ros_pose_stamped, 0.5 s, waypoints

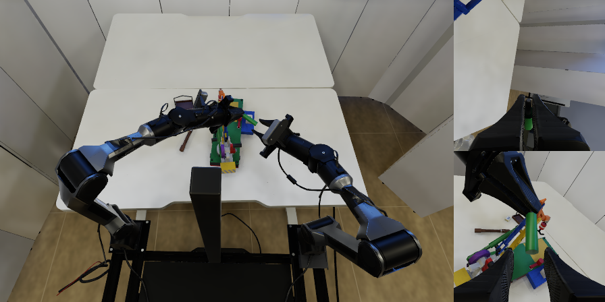R 276 -116 298, 66 67 -33, 75 -55 38, 30. L 318 -51 313, 48 -79 -38, 17 -35 92, 5. Camera -198 -17 968, 50 0 -87, 3 -100 2
right_pose: {position: {x: 0.2759, y: -0.1157, z: 0.2982}, orientation: {x: -0.671, y: -0.464, z: -0.568, w: 0.108}}
right_gripper: {position: 0.0299}
left_pose: {position: {x: 0.3178, y: -0.0505, z: 0.3132}, orientation: {x: 0.805, y: 0.211, z: 0.158, w: 0.532}}
left_gripper: {position: 0.0052}

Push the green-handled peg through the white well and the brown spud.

right_pose: {position: {x: 0.2881, y: -0.1077, z: 0.2992}, orientation: {x: -0.673, y: -0.462, z: -0.566, w: 0.112}}
right_gripper: {position: 0.0304}
left_pose: {position: {x: 0.3178, y: -0.0506, z: 0.3133}, orientation: {x: 0.805, y: 0.211, z: 0.157, w: 0.532}}
left_gripper: {position: 0.0000}
